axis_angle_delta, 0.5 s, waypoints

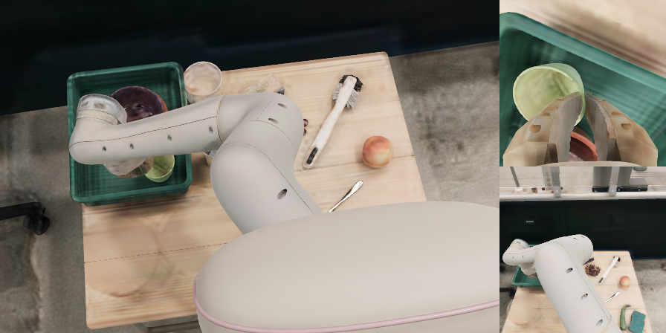R 627 236 66, 5 -15 -99, -31 94 -16, 5. Camera 54 110 1362, 38 -8 -92, -20 -98 0

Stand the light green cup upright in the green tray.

position: 0.0 0.0 -1.0; rotation: -0.83 -0.30 0.47 0.1; gripper: 0.0
